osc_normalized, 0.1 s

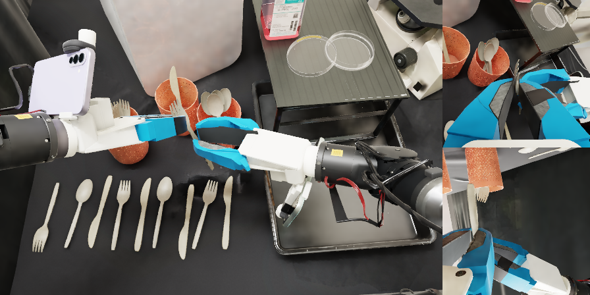R 291 25 206, 36 90 -24, -88 41 24, 7. L 307 52 235, 43 -67 -60, -44 -74 51, 6. Camera 3 -7 715, 46 -1 -89, -7 -100 -3

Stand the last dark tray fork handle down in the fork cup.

[0.000, 0.000, 0.000, 0.000, 0.000, 0.000, 1.00, 0.000, 0.002, 0.000, -0.001, -0.005, -0.005, 1.00]
